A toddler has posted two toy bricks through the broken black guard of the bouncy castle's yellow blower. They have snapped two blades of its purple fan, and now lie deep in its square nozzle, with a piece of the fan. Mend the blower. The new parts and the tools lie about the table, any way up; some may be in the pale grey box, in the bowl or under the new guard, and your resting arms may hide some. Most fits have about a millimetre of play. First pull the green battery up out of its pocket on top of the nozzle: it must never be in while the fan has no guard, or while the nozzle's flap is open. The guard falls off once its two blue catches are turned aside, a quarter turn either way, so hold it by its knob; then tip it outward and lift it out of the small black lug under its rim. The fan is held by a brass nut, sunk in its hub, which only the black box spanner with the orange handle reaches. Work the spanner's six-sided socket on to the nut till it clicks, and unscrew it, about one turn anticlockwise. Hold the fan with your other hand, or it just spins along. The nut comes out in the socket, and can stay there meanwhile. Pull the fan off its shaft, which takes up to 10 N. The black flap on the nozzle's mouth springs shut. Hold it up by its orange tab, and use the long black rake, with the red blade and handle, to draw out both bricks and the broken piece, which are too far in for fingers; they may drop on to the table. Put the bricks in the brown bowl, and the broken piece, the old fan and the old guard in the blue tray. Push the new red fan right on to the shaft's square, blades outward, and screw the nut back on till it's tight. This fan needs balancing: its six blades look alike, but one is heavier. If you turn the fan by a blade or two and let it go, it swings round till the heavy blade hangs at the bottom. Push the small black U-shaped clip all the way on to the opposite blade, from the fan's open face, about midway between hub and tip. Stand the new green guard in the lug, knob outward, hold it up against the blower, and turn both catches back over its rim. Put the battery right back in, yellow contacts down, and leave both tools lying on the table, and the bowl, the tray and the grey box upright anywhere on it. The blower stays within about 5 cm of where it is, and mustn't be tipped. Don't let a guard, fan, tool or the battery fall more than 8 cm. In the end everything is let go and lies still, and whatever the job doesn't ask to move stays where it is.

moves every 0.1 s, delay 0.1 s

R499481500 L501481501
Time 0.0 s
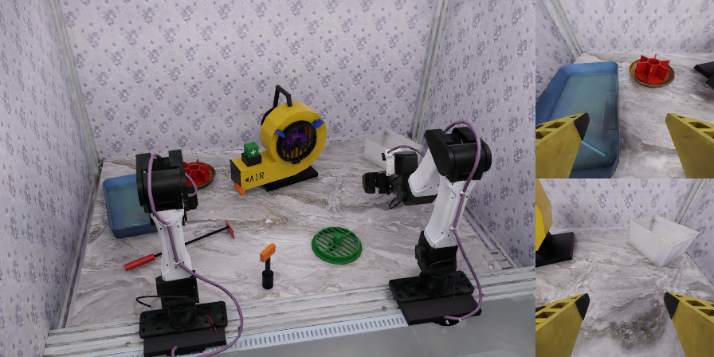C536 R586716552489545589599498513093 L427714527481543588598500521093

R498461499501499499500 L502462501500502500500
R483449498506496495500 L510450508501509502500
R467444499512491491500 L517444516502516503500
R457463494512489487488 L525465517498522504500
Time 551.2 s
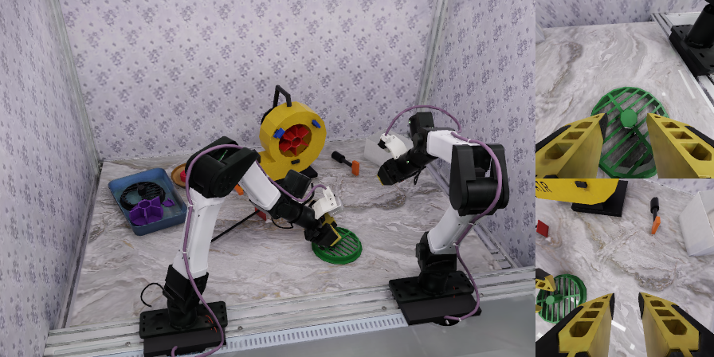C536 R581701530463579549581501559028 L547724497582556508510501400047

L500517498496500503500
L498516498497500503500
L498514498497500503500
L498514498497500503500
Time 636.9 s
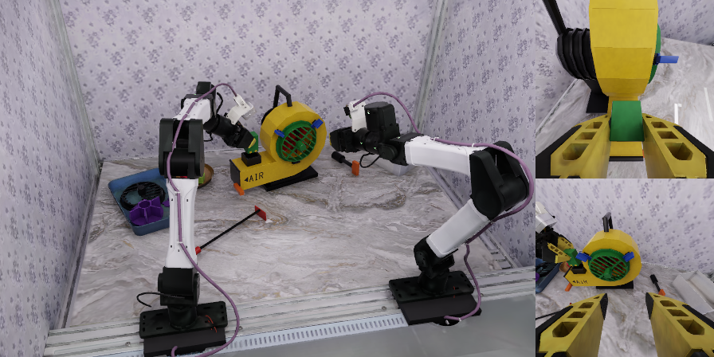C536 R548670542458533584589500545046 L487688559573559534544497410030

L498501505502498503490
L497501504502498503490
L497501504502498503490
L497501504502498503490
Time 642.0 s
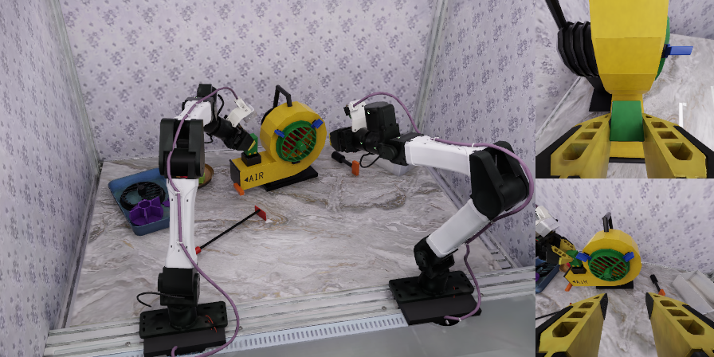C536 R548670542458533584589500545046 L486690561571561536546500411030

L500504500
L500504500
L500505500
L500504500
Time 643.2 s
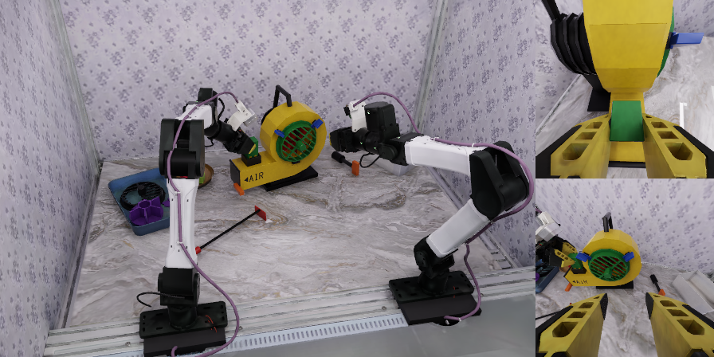C536 R548670542458533584589500545046 L486693561571560537546500411030

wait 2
L498505499498500501490
L497510498
L497515498497499502490
L496520497496499502490
L496521497495499502490
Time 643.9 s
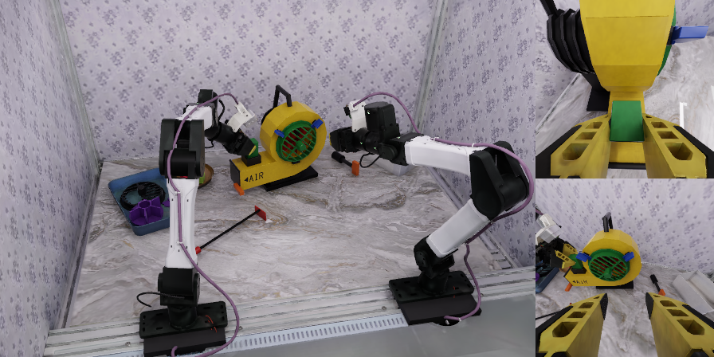C536 R548670542458533584589500545046 L486695561571561536546500411030

L495522496495499502490
L496521496494499502490
L496520495494499502490
L496517495494499502490
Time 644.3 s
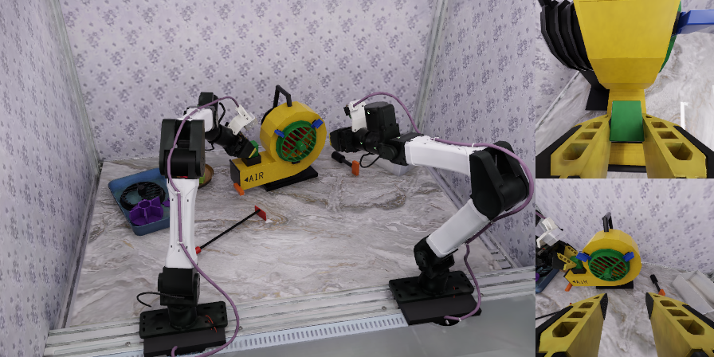C536 R548670542458533584589500545046 L486696560571561537546501411030

L496517495494499502490
L496517495494499502490
L498511497497500501490
L500504499499501499490
L500504500
L500504499
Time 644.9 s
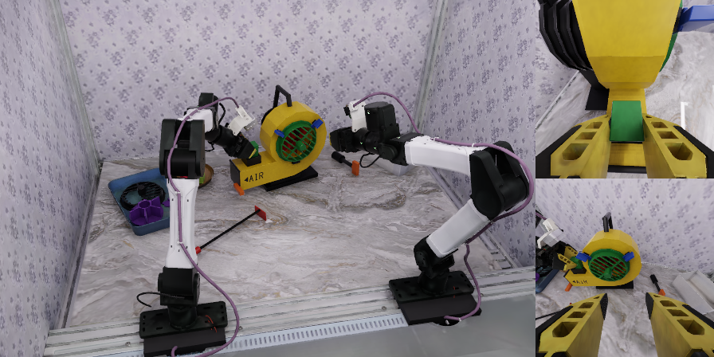C536 R548670542458533584589500545046 L486697560571561537546501411030

L500504499
L500504499
L500504499
L500504499
L500504499
L501504499
L501504499
L501504499
L501504499
L501504499
L501504499
L501504499
L501503499
L501503499
L501503499
L501503499
L501503499
L501503499
L501503499
L501503499
L501503499
L501503499
L501503499
hold
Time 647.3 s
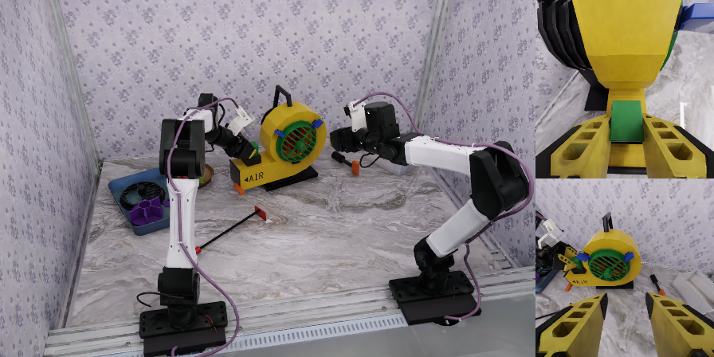C536 R548670542458533584589500545046 L486697561571560536545500411030

hold
hold
L500501499500500501531
L500501499500500501531
L500501500500500501526
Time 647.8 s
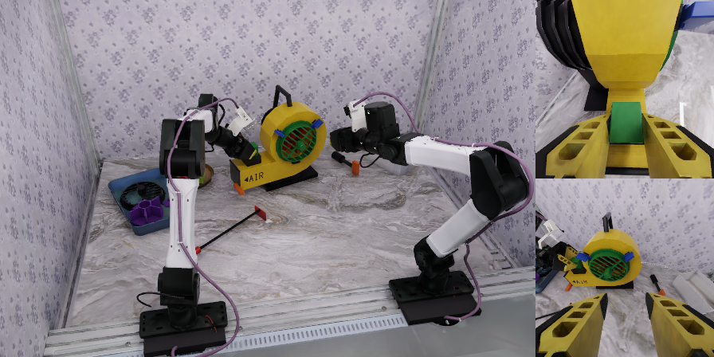C536 R548670542458533584589500545046 L487697560572560536545500411059

L498501500
L498502501
L498502501
L498502501
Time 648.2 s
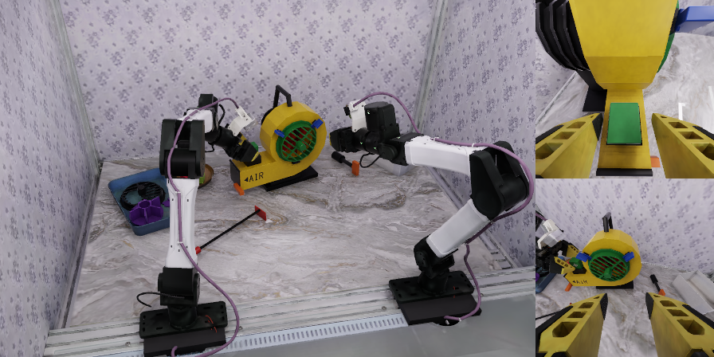C536 R548670542458533584589500545046 L487697560572559535544499410059

L490489497
L481475493
L475462490
L468448490503498502500
L466442487505498502500
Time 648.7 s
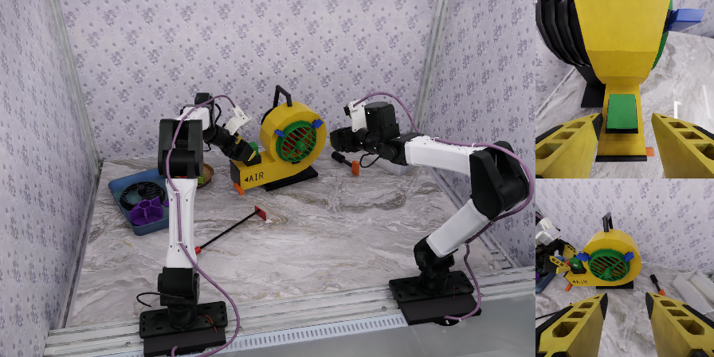C536 R548670542458533584589500545046 L482694558572561533545495411059

L468439482505499502500
L468437477505500502500
L468437476505501502500
L477451479504501502500
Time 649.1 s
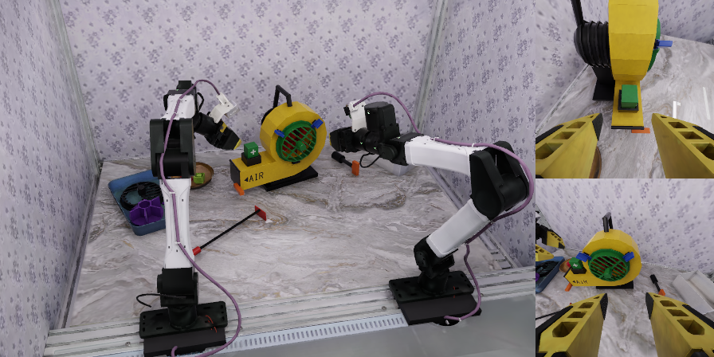C536 R548670542458533584589500545046 L472681556572560535546496411059

L488466482503501503500
L497479485502501503500
L499482488502500503500
L499480492504500503500
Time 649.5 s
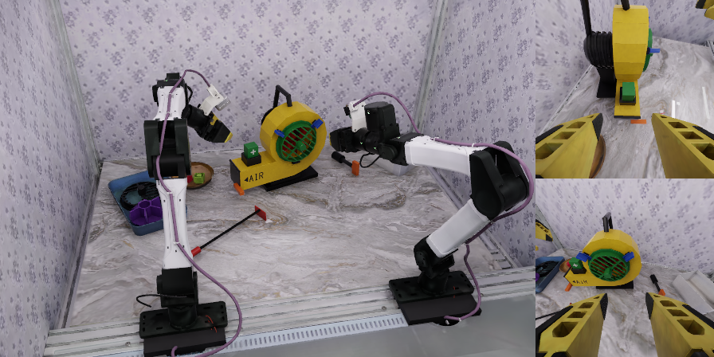C536 R548670542458533584589500545046 L469678553573560534545495411059

L499480493505500503500
L499479494505499503500
L499479494505499503500
L499479494505499503500
L498479494505499503500
L498480494505499503500
L498479494505499503500
L499480493505499503500
L499480493505499503500
L499480493504499503500
L498480493504499503500
L498480493504499503500
L498480494505499503500
L498480494505499503500
L498480494505499503500
L499480494505499503500
L499480493504499503500
L499480493504499503500
L498480493504499503500
L498480494505499503500
L498480494505499503500
L499480494505499503500
L499480494504499503500
L498480493504499503500
L498480493505499503500
L498480494505499503500
L499480494505499503500
L499480493504499503500
L498480493504499503500
L498480493504499503500
L498480494505499503500
L499480494505499503500
L499480494505499503500
L499480494505499503500
L498480493504499503500
L498481493504499503500
L498481493504499503500
L499480494505499503500
L499480494505499503500
L498480494505499503500
L498481493504499503500
L498480493504499503500
L499480493504499503500
L499480494505499503500
L498480494505499503500
L498480494505499503500
L498480493504499503500
L499481493504499503500
L499480493504499503500
L499480494505499503500
L498480494505499503500
L498480494505499503500
L498480493504499503500
L499480493504499503500
L499480494504499503500
L498480494505499503500
L498480494505499503500
L498480494505499503500
L498480494505499503500
L499480494505499503500
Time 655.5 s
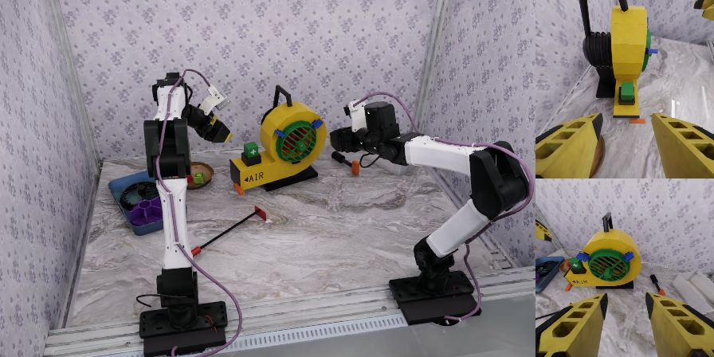C536 R548670542458533584589500545046 L469677553573560534545496411059

done
